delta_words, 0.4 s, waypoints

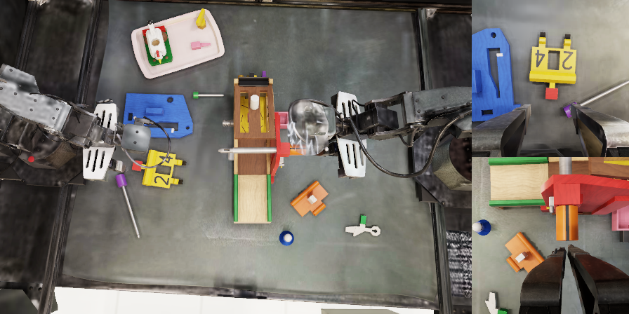R 147 696 195, -49 87 -1, -1 1 100, 0. L -241 777 203, 23 97 -5, -8 -3 -100, 48. Camera 863, 0 97 25, 100 0 0

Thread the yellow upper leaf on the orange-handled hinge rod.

R right 0 tipaway 0 L left 7 down 24 away 1 tipaway 2 cw 3 tipleft 2 open 1
